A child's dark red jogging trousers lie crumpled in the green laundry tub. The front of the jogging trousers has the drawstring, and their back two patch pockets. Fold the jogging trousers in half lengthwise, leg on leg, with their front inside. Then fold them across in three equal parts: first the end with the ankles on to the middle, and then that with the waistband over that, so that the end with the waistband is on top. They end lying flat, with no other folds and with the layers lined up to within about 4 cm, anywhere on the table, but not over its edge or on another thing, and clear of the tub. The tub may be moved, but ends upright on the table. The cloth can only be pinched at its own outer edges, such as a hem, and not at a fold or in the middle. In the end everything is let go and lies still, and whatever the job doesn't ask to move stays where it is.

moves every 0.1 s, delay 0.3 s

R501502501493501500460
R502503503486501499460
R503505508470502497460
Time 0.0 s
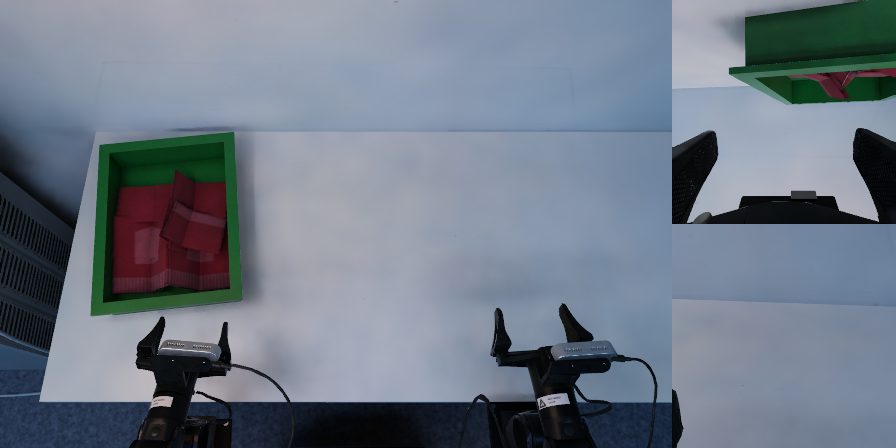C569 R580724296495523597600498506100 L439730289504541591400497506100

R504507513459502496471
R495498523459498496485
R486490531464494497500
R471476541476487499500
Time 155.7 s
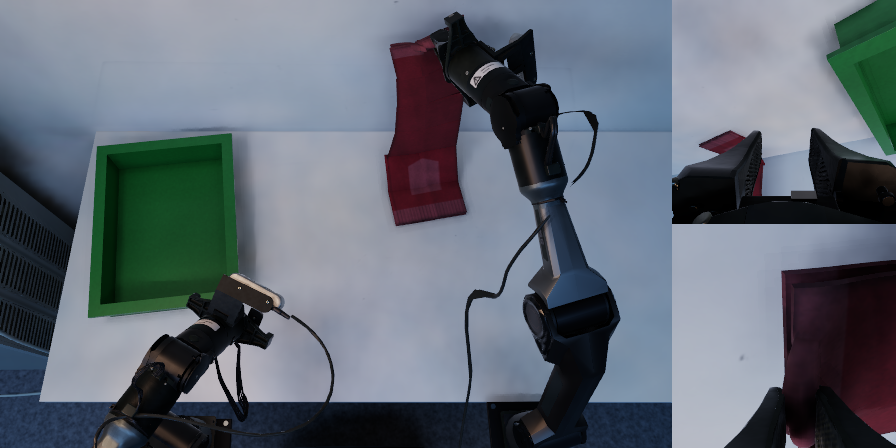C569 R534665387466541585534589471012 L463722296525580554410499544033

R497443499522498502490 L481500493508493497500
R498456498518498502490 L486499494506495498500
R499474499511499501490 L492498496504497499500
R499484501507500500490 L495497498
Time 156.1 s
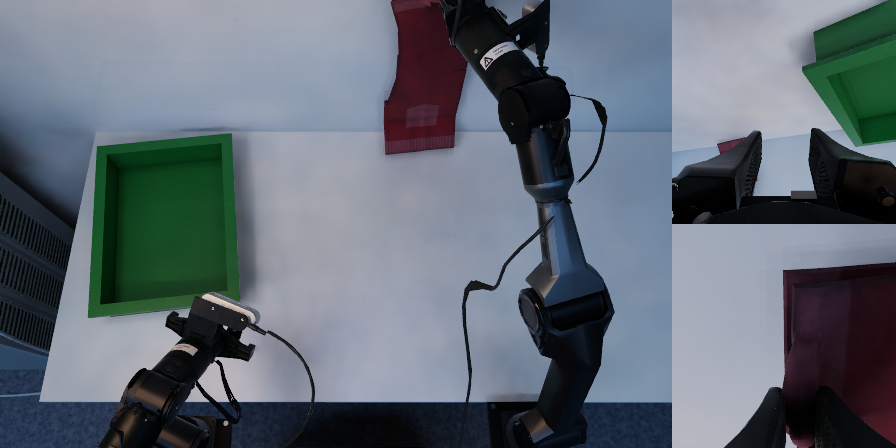C569 R533644389463516591532595497012 L455723293523573564406499535033

R500490501505500500490 L496497499
R500493501504500500490 L496497499
R501494501503500500490 L496497499
R501492500504500500490 L496497499
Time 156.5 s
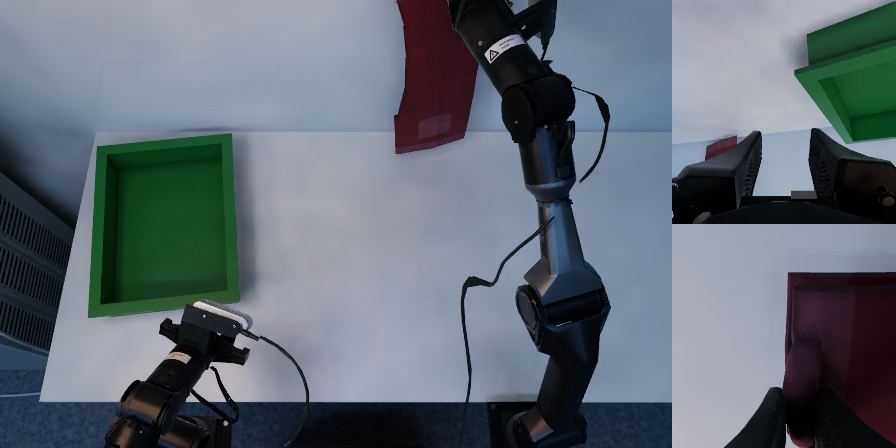C569 R532637389461506592531595506012 L453724292522571567405499533033

R501492499504500500490 L497498499
R501494500 L498500498
R501497500 L499501498
R500498499 L499501499
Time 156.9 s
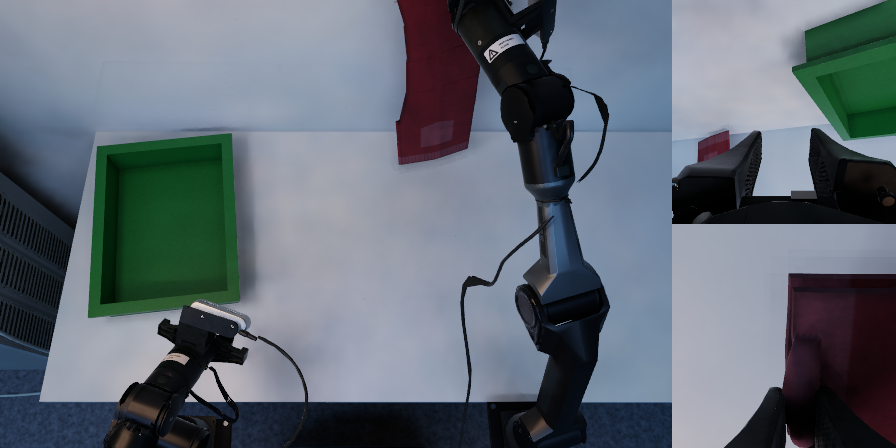C569 R532636389461505592531595508012 L453723292522569568405499531033

R500498499
hold
hold
hold
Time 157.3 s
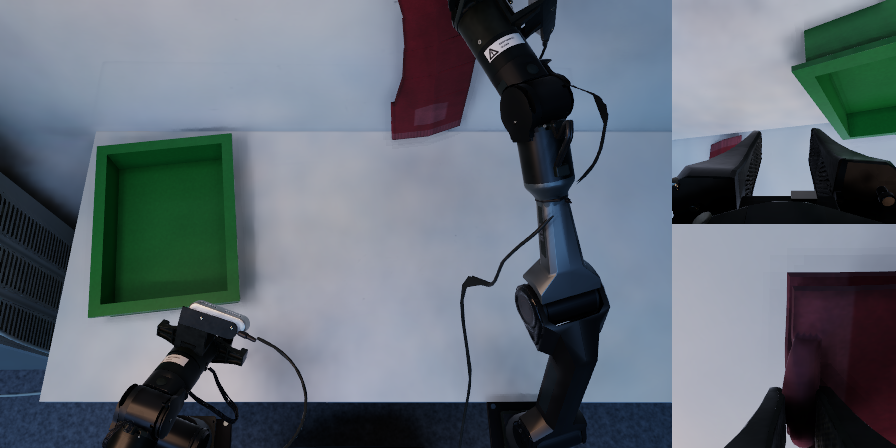C569 R532636389461504592531595509012 L452723292522569569405499531033

hold
hold
hold
hold
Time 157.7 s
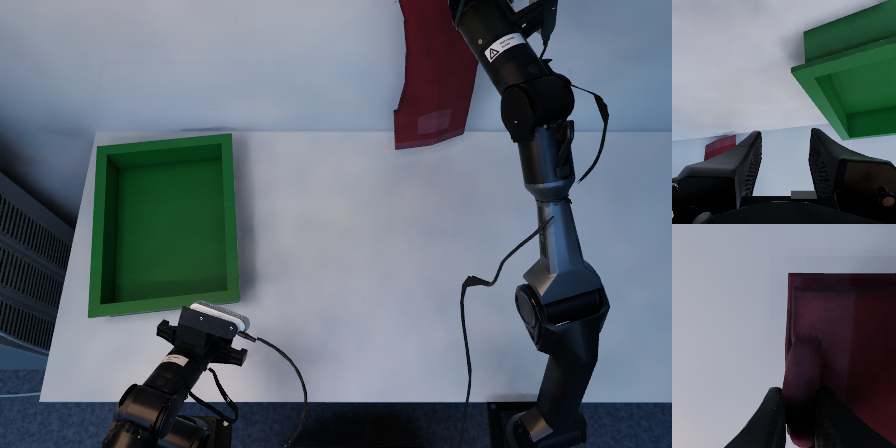C569 R532635389461503592531595510012 L452723292522570568405499531033

hold
hold
hold
hold
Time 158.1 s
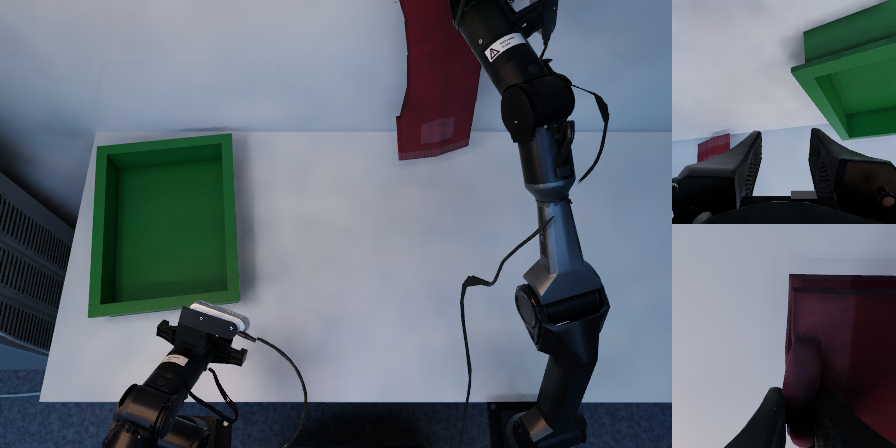C569 R532635389461503592531595510012 L452723292522570568405499531033

hold
hold
hold
hold
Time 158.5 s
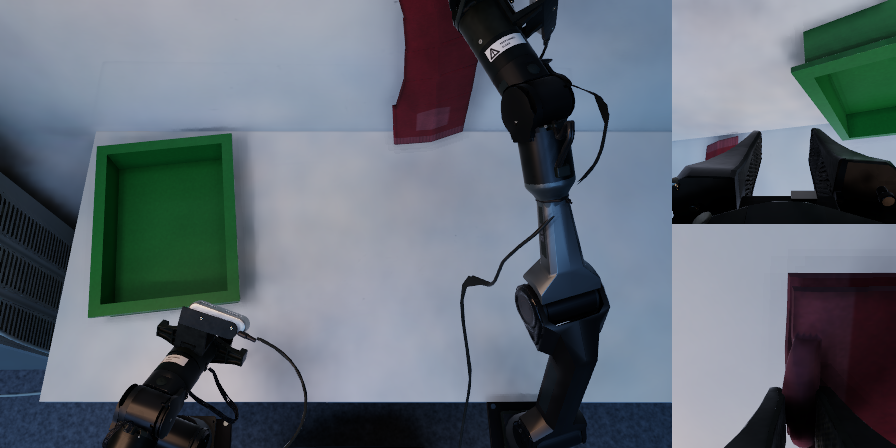C569 R532635389461503592531595510012 L452723292522570568405499531033

hold
hold
hold
hold
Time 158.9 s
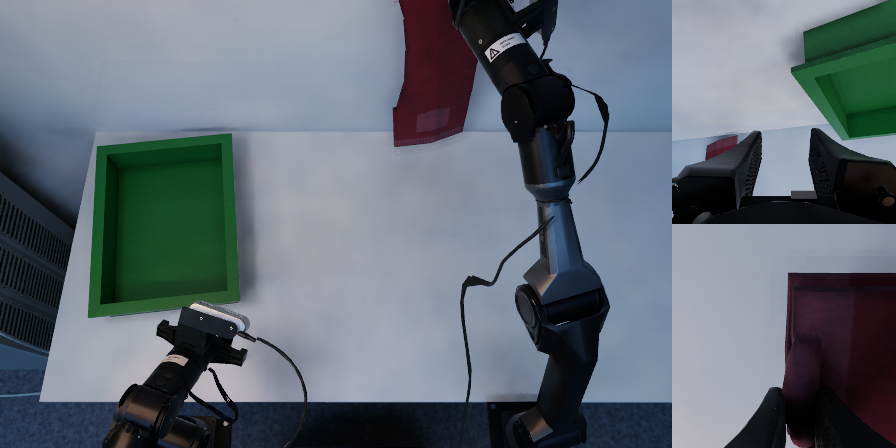C569 R532635389461503592531595510012 L452723292522570568405499531033

hold
hold
hold
hold
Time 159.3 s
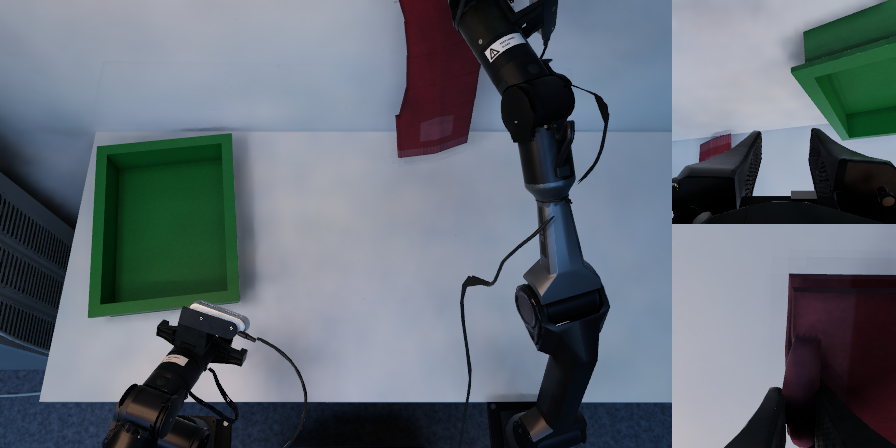C569 R532635389461503592531595510012 L452723292522570568405499531033

hold
hold
hold
hold
